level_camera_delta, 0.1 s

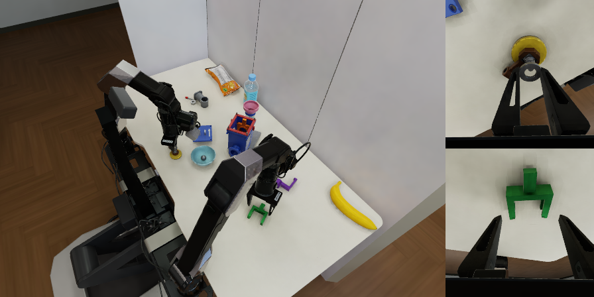R 121 778 395, -7 98 -21, 86 -5 -51, 69. L -189 776 654, -2 100 1, -18 0 -98, 25. Camera 831, 0 77 64, 100 0 0

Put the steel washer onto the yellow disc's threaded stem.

R500500500500500500501 L501503499500500499475
